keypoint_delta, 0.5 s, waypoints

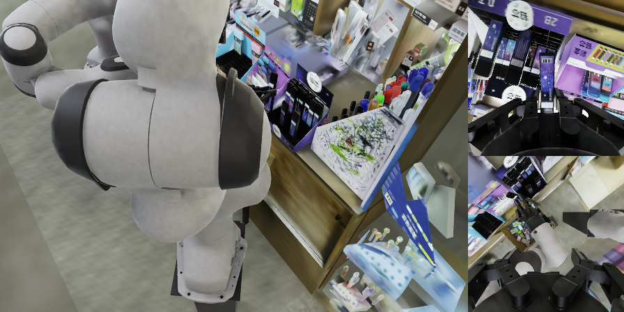R -24 495 707, 1 100 -3, -9 -3 -100, 85. L 104 795 813, 83 26 50, -56 28 78, 22. Camera 925, 0 81 58, 100 0 0

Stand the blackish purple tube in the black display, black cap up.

L507511505510492487486504521
